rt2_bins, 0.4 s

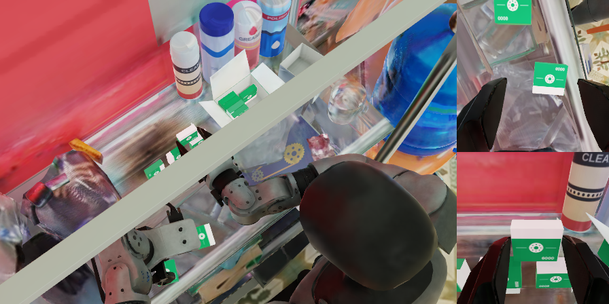R 381 30 64, 99 -2 -15, -2 -100 1, 40. L 225 196 64, -10 -27 -96, -94 33 0, 59. Camera 15 222 959, 31 -24 -92, -61 -79 0

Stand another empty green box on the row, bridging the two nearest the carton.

0 128 128 128 128 128 127 84 128 128 128 128 128 128 68
